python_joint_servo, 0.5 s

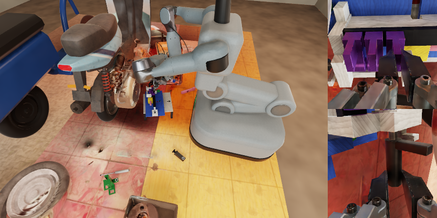R joints 21 71 -135 104 58 -24 59, 450 -149 173, 74 20 -65, 61 21 76, 15. L joints -10 -82 83 -91 26 24 71, 385 -48 193, 22 9 -97, -33 94 1, 7. Camera 63 880 1126, 16 -63 -76, -97 -25 0
right.servo_j([0.375, 1.248, -2.357, 1.821, 1.008, -0.410, 1.035])
right.gripper.move(0.015)
left.servo_j([-0.171, -1.438, 1.448, -1.595, 0.458, 0.425, 1.247])
left.gripper.move(0.007)

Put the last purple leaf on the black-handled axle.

right.servo_j([0.374, 1.252, -2.355, 1.822, 1.006, -0.405, 1.034])
right.gripper.move(0.000)
left.gripper.move(0.022)
